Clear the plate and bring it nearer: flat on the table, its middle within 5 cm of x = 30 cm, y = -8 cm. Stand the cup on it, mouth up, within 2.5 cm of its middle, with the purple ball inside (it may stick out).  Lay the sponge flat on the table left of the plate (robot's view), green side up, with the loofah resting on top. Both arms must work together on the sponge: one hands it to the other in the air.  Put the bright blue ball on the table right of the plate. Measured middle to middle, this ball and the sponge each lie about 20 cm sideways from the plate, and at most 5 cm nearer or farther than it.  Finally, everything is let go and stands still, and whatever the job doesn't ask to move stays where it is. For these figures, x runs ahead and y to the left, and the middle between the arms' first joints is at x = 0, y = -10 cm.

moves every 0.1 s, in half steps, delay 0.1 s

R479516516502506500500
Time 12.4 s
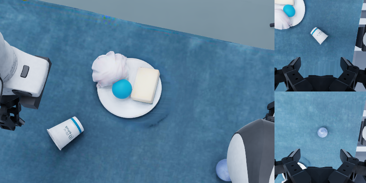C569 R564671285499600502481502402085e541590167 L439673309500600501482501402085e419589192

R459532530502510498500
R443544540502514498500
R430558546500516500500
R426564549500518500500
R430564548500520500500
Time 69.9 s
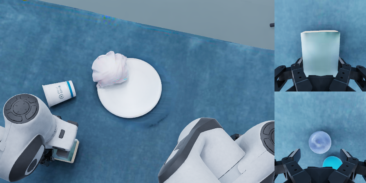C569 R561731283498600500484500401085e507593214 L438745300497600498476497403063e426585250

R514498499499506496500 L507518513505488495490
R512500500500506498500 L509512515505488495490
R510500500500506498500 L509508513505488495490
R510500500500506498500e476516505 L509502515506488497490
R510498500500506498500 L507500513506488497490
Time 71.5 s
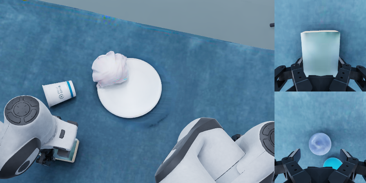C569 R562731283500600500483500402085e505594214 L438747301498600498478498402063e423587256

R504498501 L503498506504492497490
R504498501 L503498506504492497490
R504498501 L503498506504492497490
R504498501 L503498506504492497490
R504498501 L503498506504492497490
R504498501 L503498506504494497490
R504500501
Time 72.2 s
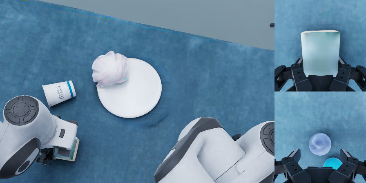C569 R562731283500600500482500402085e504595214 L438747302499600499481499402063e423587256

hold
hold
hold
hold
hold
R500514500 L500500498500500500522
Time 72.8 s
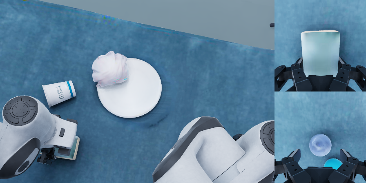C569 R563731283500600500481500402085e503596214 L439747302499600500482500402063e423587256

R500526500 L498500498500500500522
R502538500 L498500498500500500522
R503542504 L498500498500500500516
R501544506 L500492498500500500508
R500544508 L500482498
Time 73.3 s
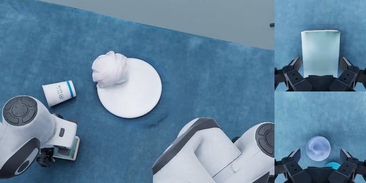C569 R563737282501600498480498402085e503596220 L438747302499600500482500402085e423587256

R498530511505496503500 L500452500
R498514513505496503500e527492523 L496424501
R499500515506496501500e518492507 L485420497499506504500e584466355
R498496513506496501500 L483400497499506506500e592468323
R498496509506496499500 L487386498501506506500e587476308
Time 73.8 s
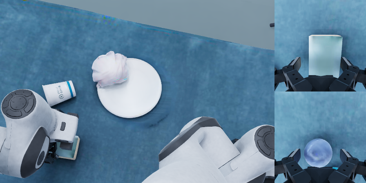C569 R563741282500600498480498402085e506596226 L441742304503600499485500401085e428585248

R499496506 L493382503503506507500
R499496506 L505384515503504506500
R499496506 L517390525501500504500
R499496506 L519410525
R499496506e501498496 L530430541500496500500
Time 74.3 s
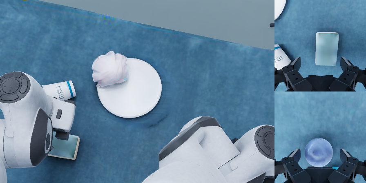C569 R563741282500600498480498402085e506596226 L441725308500600500486500401085e438582225

R499498506e499500496 L543448551498490500500
R498498502 L544464548496490501500
L550480557494488501500
L552492567494488499500
L553502573492486500500
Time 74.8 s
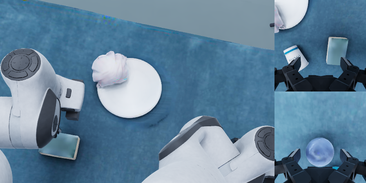C569 R563741283500600499481499402085e506596226 L448716317499600504491504400085e439582223

L558506580491486498500
L561506584491486496500
L564506585491486496500
Re489506498 L564506585491484496500
Re487508498 L564506585491484496500
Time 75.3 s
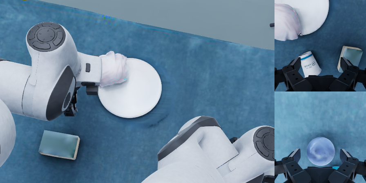C569 R563741283500600500482500402085e506596226 L457715331498600504500504400085e435583238

R504500497 L564504585491484496500
R505500495 L564504585491484496500
R505500495 L564502585493484495500
R505500495 L562502580493486497500
R505500495 L548502560491490498500
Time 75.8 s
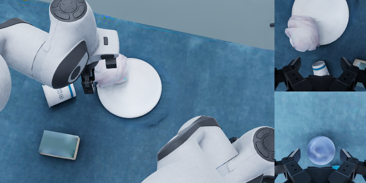C569 R562741284500600501482501402085e506596226 L467716347500600503510503401085e427587256

R505500495 L539506552492492500500
R507500495 L531508543494492501500
R505500495 L526510540494494501500
R503500495e479512498 L523508534494494503500
Re481512498 L520506529494496503500
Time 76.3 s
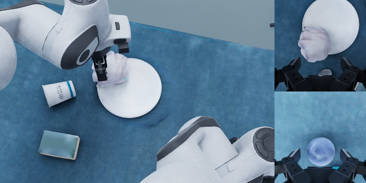C569 R563741283501600501482501402085e505597226 L474718355501600502516502401085e424592267

L517502525496496503500
L515500524
L512498522
L510498520496498503500
L510498518
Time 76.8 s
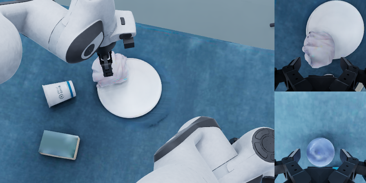C569 R563741283501600501482501402085e504598225 L477720359501600502518501402085e424595272

L507496513
L504494509
L501492506
L501490504
L501490504
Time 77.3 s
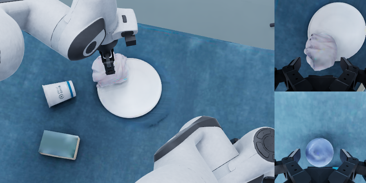C569 R563741283501600500482500402085e503598225 L478721361502600501519501402085e424596274

L501490504
L501490504
L500492502
L500494502
L500494502
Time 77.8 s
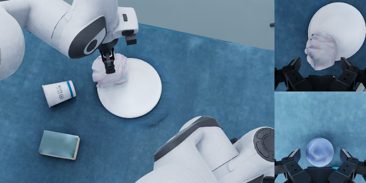C569 R563741283501600500482500402085e503598225 L478720361501600501519501402085e424596274

L500494502
L500494502
L500496502
L500496502
hold
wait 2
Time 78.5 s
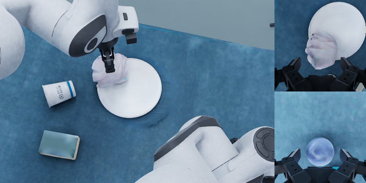C569 R563741283500600500482500402085e503598225 L478720361500600500519500402085e425596274

hold
R500500500500502500460 L502512500
R500500500500502500460 L502526500
R500500500500500500460 L504538499
R500500500500500500460 L504546501500502498500
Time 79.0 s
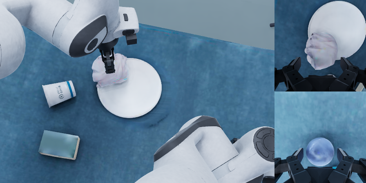C569 R563741283500600500482500402068e503598225 L477721361499600500518500402085e424597275

R500500500500500500460 L505548505
R500500500498500500460 L506542509
R500500500498500500460 L504536509504502497500
R500500500498500500460 L504524509
L504518509
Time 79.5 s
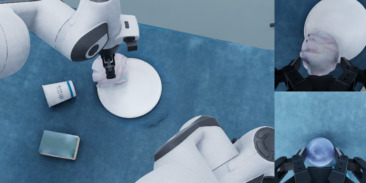C569 R563741283500600500482500402059e503598225 L477729360499600498517498401085e424600279

Re490508500 L504516509
Re488508500 L504516509
L504520509
L504518509
L504514509
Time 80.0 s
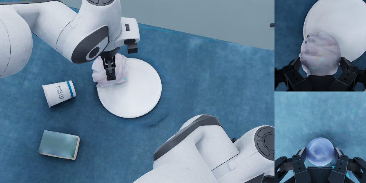C569 R563741283500600500482500402059e502599225 L478732360498600498517498401085e424602281

L503508507
L503504507
L503502507
L503502507
L503502507
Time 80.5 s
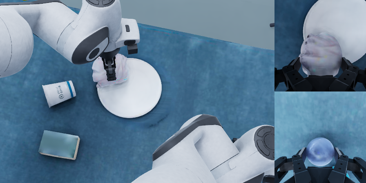C569 R563741283500600499482499402059e502599225 L478733360498600498517498401085e424603282

L503502506
L503502504
hold
hold
hold
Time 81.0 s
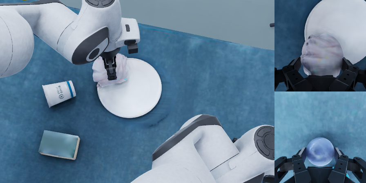C569 R563741283500600499482499402059e501599225 L478733361499600499517499401085e425603282

hold
hold
L497502496
R498474498 L497500496500502500460
R498448498 L497500496500502500460
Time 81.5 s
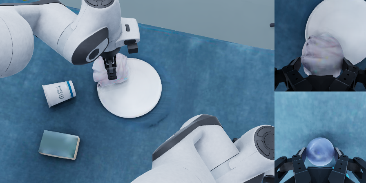C569 R563741283500600499482499402059e501599224 L478733362500600500517500401083e425603282

R485426499 L497500496500502500460
R473418495 L497500496500502500460
R449428492 L497500496500502500460
R435440488499502494490 L497500496500502500460
R440456485498502492490 L497500496
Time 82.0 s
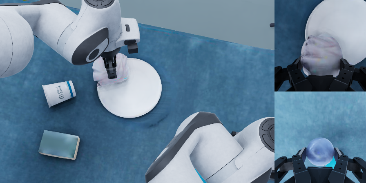C569 R557729285496600501482500402059e498598210 L478733362500600500517500401073e425603282

R438460484496502491490 L497500496
R440460483496502491490 L497500496
R448462486497504493490 L497500496
R443460489499504494490 L497500496
R443460491499504494490 L497500496
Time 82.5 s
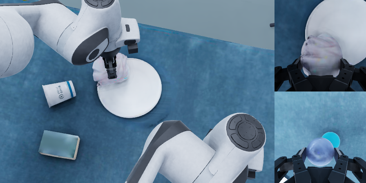C569 R543722284498600501483500401059e492604193 L478733362500600500517500401073e425603282

R446462492497504494490 L497500496
R464470495497504494490 L497500496
R473474495497504494490 L497500496
R479478496 L497500496
R479480496 L497500496
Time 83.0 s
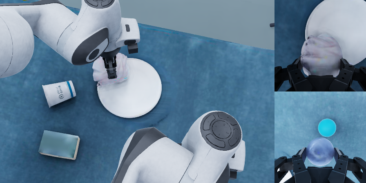C569 R532716284499600501483500401059e490609180 L478733362500600500517500401073e425603282

R481482498 L497500496
R483484497 L497500496
R487484496e495514483 L497500496
R489486496e495514483 L497500496
R491486498 L497500496
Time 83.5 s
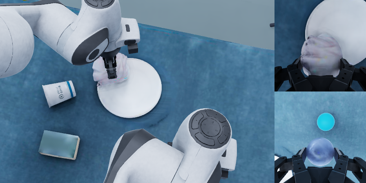C569 R527714284499600500483500401059e490611177 L479733362500600500517500401073e425603282

R491486498 L497500496
R493488497 L497500496
R500492498 L497500496
R504494497 L497500496
R506496497 L497500496
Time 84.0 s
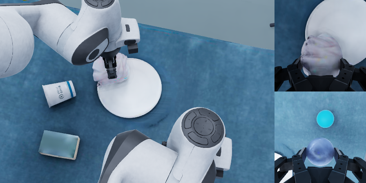C569 R524712284499600500483500401059e489613175 L479733362500600500517500401073e425603282

R507496497 L497500496
R507496497 L497500496
R507496497 L497500496
R507496497 L497500496
R507496497 L497500496
R506496497 L497500496
L497500496
L497500496
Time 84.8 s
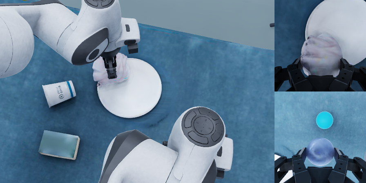C569 R525712283500600500482500402059e489613175 L479733362500600500517500401073e425603282

L497500496
L497500496
L497474496
L497446496
L488428480
L476416462498506500490
L458428433496508503490
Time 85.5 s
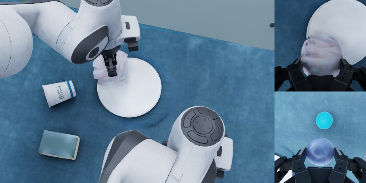C569 R525712283501600499481499402059e490613175 L479729362501600501516501401073e425601279

L444446413496510503490
L441464408494510503490
L440474404496510503490
L443476405498512500490
L448478412500512500490
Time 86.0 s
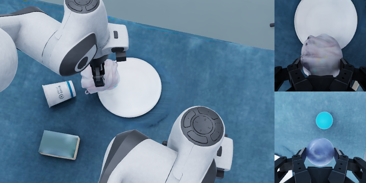C569 R525712283501600499481499402059e490613175 L471723350500600499511499401072e424592267

L446476411502512502490
L444476409503512504490
L447476415503510504490
L443476415503510504490
L440476414503512504490
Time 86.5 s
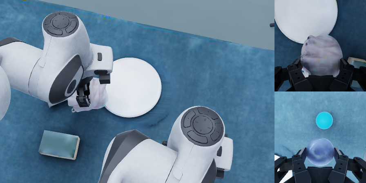C569 R525712283501600499481499402059e490613175 L463722336501600498505498400072e428586254

L444478421505512503490
L443478419505512505490
L443478417505512505490
L450478422505512503490
L452478420505512503490
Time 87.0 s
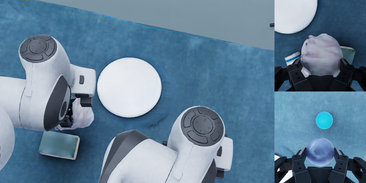C569 R525712283501600499481499402059e490613175 L453721321501600498499498400072e436582235

L454478423504512501490
L459478426504512501490
L470478443502510500490
L480488451502510500490
L488494460500508498490
